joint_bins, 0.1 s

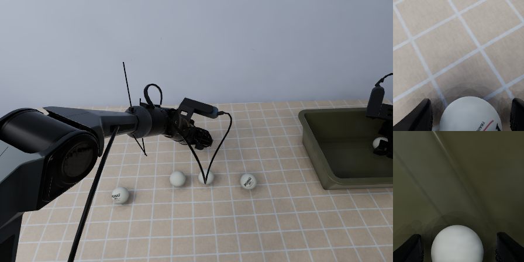R joints -24 123 -81 9 32 -91, 442 -476 36, 35 -10 -93, 81 -47 36, 56. L joints -25 130 -87 -11 15 10, 490 35 18, 53 -29 -80, -47 -88 1, 56. Camera 8 26 537, 70 1 -71, -1 -100 -2

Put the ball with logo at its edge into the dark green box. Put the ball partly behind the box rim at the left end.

128 121 129 130 136 129 145 128 124 131 133 128 122 145
